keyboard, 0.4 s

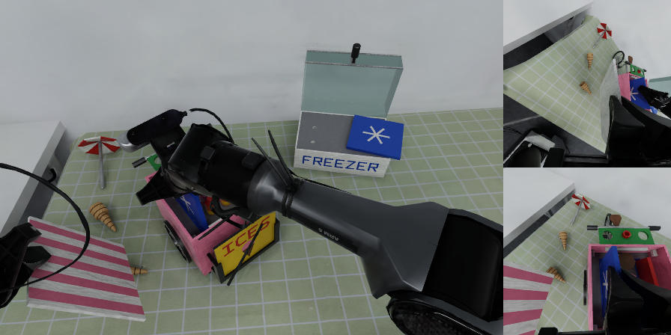R -149 431 358, -39 77 50, 79 0 61, 8. L -296 381 188, 3 72 69, 68 -53 51, 5. Camera 606, -3 75 66, 100 5 0

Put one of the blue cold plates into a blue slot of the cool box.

R> a1 f10 k4 l3 x2 L> x5
